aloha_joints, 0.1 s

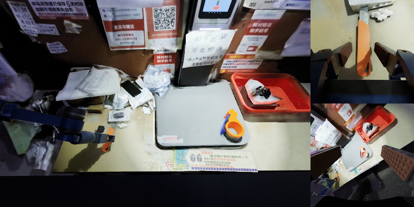R joints 99 -37 -144 -54 -144 -80, 249 -508 540, 57 -1 -82, -52 -78 -36, 75. L joints 34 51 -110 150 -60 87, 354 248 30, 41 -7 -91, -16 -99 1, 50. Torso joints 149. Base. Head 0 53. Camera 23 1 760, 60 -1 -80, -1 -100 0
[0.597, 0.887, -1.922, 2.623, -1.046, 1.518, 0.66, 1.734, -0.646, -2.521, -0.946, -2.511, -1.398, 1.00, 0.149, 0.000, 0.000, 0.000, 0.000, 0.923]

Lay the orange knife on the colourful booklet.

[0.600, 0.889, -1.916, 2.625, -1.043, 1.520, 0.68, 1.734, -0.646, -2.521, -0.946, -2.511, -1.398, 1.00, 0.149, 0.000, 0.000, 0.000, 0.000, 0.923]
